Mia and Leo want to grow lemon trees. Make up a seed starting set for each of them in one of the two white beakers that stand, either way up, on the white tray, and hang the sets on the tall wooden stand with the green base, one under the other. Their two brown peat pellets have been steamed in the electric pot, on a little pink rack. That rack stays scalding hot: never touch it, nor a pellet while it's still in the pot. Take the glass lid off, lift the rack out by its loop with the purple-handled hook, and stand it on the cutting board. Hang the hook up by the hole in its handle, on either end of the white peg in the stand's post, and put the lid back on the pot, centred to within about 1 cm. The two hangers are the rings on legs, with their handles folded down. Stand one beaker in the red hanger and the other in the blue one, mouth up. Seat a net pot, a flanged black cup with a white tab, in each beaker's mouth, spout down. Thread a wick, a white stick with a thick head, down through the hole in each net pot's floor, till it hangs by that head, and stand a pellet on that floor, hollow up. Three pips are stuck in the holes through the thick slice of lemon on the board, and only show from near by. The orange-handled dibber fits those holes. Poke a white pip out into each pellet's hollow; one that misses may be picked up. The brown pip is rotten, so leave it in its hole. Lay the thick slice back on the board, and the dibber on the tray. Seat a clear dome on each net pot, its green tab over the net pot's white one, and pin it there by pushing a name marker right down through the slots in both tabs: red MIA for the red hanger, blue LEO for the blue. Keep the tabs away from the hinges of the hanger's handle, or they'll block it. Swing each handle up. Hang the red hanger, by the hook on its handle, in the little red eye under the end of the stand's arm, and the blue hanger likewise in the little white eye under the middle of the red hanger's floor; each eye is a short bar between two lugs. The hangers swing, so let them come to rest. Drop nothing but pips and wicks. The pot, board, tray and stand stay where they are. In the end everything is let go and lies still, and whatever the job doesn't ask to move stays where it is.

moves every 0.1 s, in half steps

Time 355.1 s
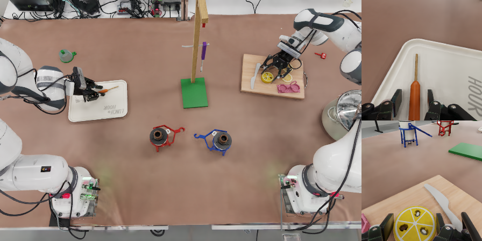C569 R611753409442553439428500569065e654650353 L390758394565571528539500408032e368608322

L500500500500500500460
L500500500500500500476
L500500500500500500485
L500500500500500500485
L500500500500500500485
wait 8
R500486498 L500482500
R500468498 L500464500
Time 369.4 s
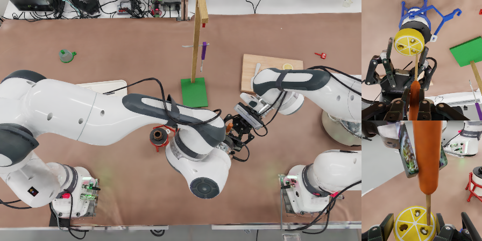C569 R541722311437554444434502575065e622594281 L541696319534571562412500548015e410605296

L512508498
L512502496
R498496504 L510496498
R498496504 L508494498
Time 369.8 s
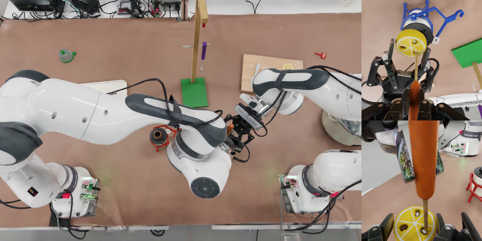C569 R541722311437554444434501575065e622594282 L542698318535571561413500549015e411606297

R498496504 L504494500
R500496502 L500496502
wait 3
L496504502
L494506502
L494506502
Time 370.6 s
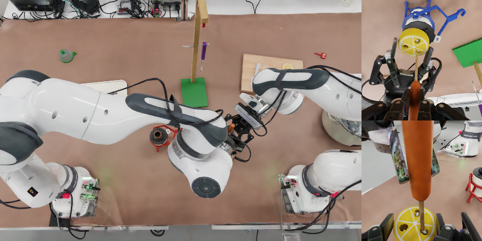C569 R540722311437554444433500575065e622594282 L543697318535571561413501549015e411606297

L494506500
L494510500
L494514500
L494518500
